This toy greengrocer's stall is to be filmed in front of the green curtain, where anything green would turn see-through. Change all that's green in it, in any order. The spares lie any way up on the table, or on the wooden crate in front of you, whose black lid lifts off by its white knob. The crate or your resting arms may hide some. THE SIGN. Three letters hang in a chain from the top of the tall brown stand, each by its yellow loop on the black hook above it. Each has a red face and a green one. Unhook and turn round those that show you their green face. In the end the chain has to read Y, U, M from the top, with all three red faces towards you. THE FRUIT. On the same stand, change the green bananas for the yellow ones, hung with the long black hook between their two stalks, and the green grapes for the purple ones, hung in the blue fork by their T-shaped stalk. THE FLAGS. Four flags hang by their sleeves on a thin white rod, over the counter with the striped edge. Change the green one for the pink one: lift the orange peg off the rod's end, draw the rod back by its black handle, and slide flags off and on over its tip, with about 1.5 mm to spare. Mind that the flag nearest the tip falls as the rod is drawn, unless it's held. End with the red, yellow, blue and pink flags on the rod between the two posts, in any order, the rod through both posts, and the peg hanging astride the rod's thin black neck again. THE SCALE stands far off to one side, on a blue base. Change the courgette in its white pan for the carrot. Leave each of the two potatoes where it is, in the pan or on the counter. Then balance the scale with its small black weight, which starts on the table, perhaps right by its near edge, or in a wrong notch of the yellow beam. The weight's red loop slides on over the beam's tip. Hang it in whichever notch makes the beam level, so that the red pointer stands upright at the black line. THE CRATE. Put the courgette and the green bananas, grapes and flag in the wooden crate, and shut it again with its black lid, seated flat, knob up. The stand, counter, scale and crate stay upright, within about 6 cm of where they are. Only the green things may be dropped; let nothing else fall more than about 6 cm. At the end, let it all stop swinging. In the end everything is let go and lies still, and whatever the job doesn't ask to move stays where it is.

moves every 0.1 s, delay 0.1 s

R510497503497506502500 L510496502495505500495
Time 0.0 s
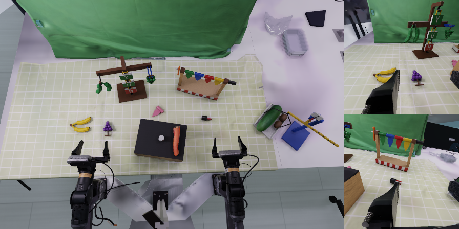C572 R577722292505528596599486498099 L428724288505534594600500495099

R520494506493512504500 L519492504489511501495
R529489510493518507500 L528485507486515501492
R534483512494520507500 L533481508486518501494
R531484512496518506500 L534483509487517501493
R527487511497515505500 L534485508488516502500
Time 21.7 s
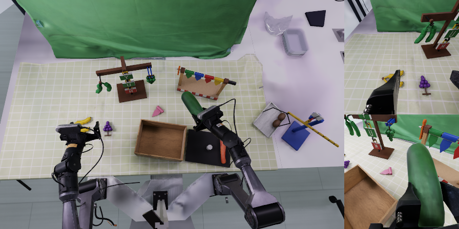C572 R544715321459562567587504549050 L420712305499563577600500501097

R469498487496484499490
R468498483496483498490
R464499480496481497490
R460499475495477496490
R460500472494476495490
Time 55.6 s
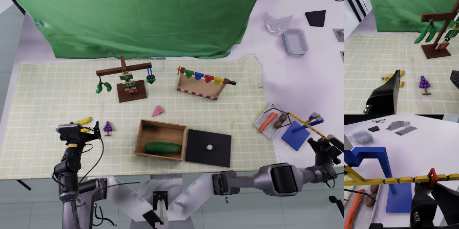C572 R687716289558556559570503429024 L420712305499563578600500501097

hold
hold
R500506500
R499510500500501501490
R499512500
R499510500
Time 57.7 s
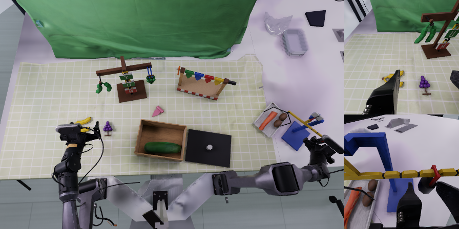C572 R686722290559556559569504428049 L420712305499563578600500501097

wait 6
R501498499500501499500
R503495497499502499500
R503496497
R502496498
R502495499
R502495499
R501495499
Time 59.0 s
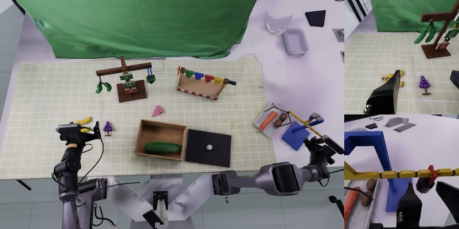C572 R687722289559556558568503427049 L420712305499563578600500501097

R501495499
R501495500
R501495500
R501496500
R501498500
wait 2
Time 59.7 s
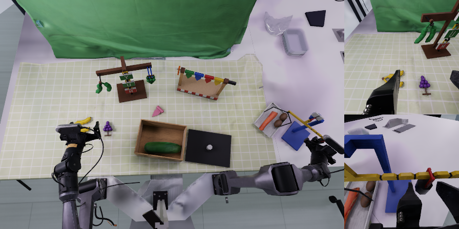C572 R687721289560556557568502427049 L420712305499563578600500501097

hold
R500500500500500500465
R500500500500500500465
R500500500500500500480
R500500500501500500491
R500500500500500500491
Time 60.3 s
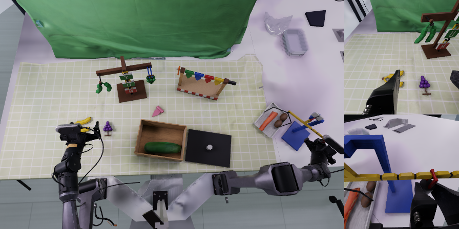C572 R687721289560556557568502427024 L420712305499563578600500501097

R500500500500500500491
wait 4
R500500500500500500527
R500500500500500500527
R500500500501500500517
hold
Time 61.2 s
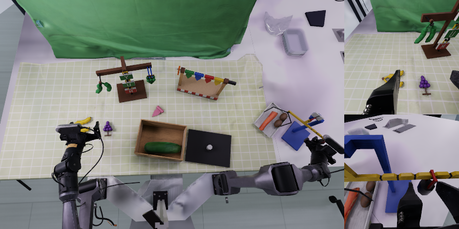C572 R687721289560556557568502427048 L420712305499563578600500501097

hold
hold
hold
hold
hold
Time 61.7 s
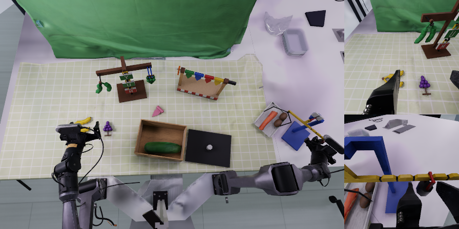C572 R687721289560555557568503426049 L420712305499563578600500501097

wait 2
R499501501
hold
R488495489 L510500510495503498500
R477490477499501499500 L520499521490506495500
R469490474499500499500 L534497534485507494500
R466492478498499500500 L543496542482507494500
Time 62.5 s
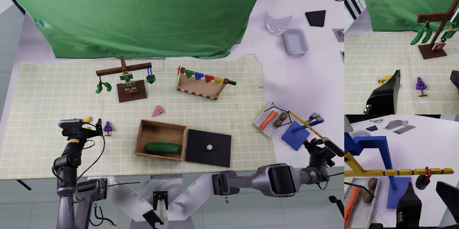C572 R683719286561555558567503426049 L425711310505567574600496497097

R465495499498495501500 L551498546483504497500
R465496518498492503500 L554501547484501499500
R458495537498489504510 L557505544488498501500
R451494549498487505510 L559505541493496503500
R442495552497485504511 L561508538498493504500
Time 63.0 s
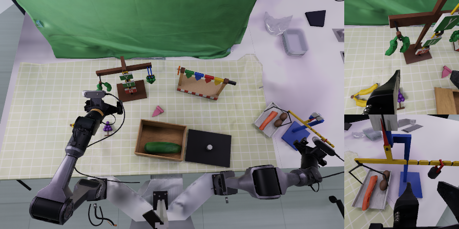C572 R668715290554557562574502433056 L447710331512580558599491492097

R438496549496486504507 L561509537501490506500
R434497542495487503510 L560511537504487508487
R433496538495487502507 L559511537507484509487
R431497531496487501511 L555508531512484507487
R429497526496488500508 L552504525516485505492
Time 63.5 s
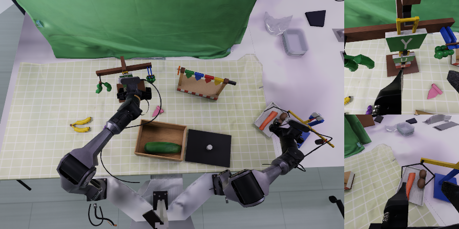C572 R638712310534562571589504454073 L475714347498579561600499504083

R427497519497488500512 L540495516517488502500
R426496514499487499509 L530487510516491499500
R426496506501486498514 L513488505510494499500
R426495501502486497510 L502492503505496500500
R430495494504486497506 L496497502502497501500
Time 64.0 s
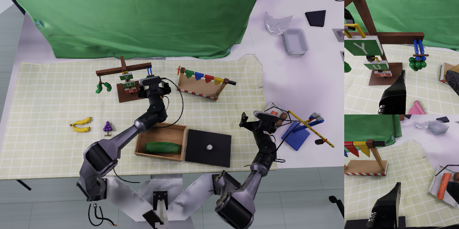C572 R604710316515563576597504478094 L492713353490566574599498515078

R434494490506487498500 L496500502501497502500
R450497490505489499500 L496500501501498502500
R463499492505492500500 L496500501501498502500
R483499496503497500500 L497500500
R496497499503500499500 L498501500
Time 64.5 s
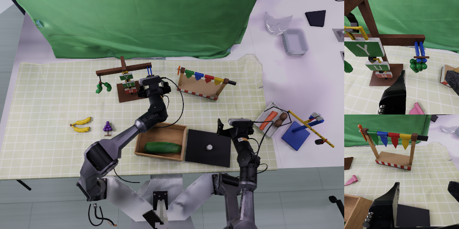C572 R578711311499560580600504499097 L491712353488565575599498517078

R504496502503502499500
R505496502503502498500
R505496503503502498500
R505496503503502499500
R504497502502502499500
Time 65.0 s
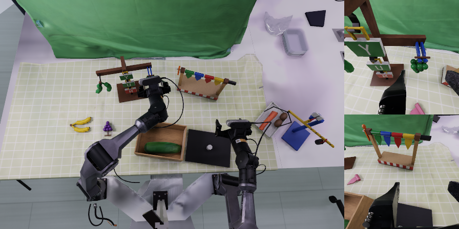C572 R577710311498559580600504499097 L491712353487565575598499518078

R502498501
hold
hold
hold
hold
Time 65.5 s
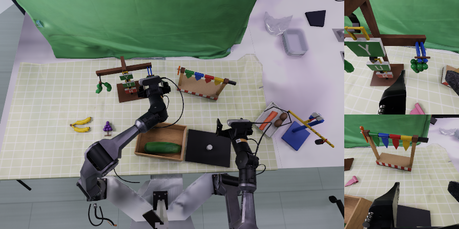C572 R578710311500559581600503497097 L491712353487565575598499518078

hold
L498507508499500501493
L495514515499499501493
L494516521499499501491
L494514524500499500494
L496509523
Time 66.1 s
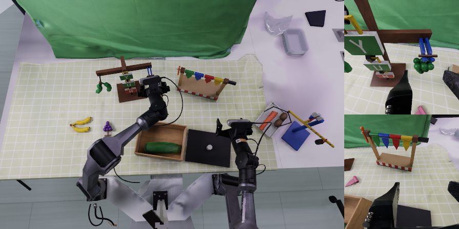C572 R578710311500559581600504497097 L489718356484566573598502520067

L498507521
L499503518
L500500515
L501497511
L501496507
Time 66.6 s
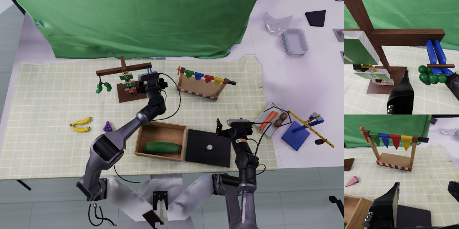C572 R578710311500559581600504497097 L487722362483566573598502521066

L501495505
L501496504
L501496504
L501496504
L501496503
L501497502
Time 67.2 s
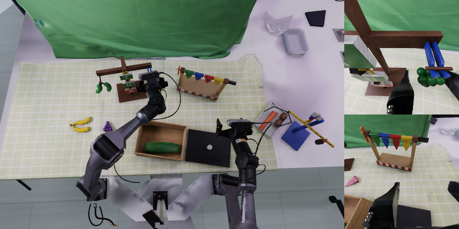C572 R578710311500559581600504497097 L488721363485566574598501519066

hold
hold
hold
hold
L500500500501500499469
L500500500501500499469
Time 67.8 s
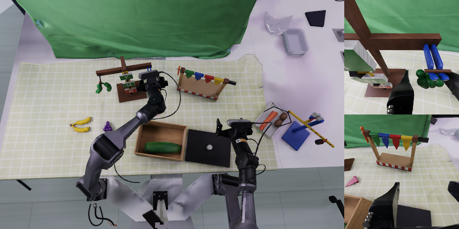C572 R578710311500559581600504497097 L488721364485565574598501519059

L500501499500500500483
L498501499500499500492
L498500499500500501492
L498500499500499501492
L498501499
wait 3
L499495500
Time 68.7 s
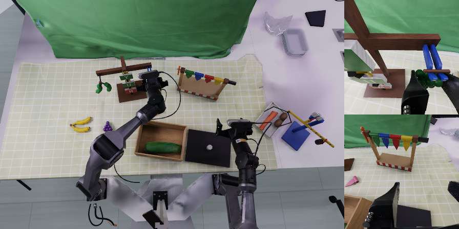C572 R578710311500558581600504497097 L488721364486565575598500519043

L499489500
L499489500
L500490501
L503492496
L505493492501501498490
L504493490
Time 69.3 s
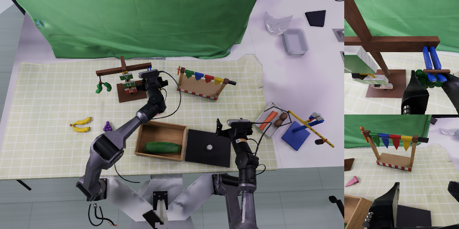C572 R578710311500558581600504497097 L488719364485565574598501519043

L504494488
L504495489
L504496489
L504496492
L504496492
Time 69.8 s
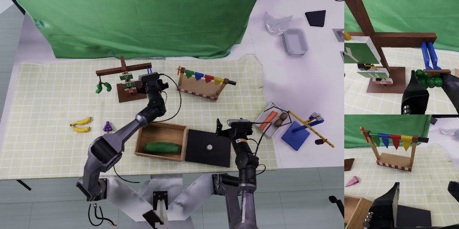C572 R578710311500558581600504497097 L489719360486565574598500519043

L504497491
L504497491
L504497494
L503496496
L503495498
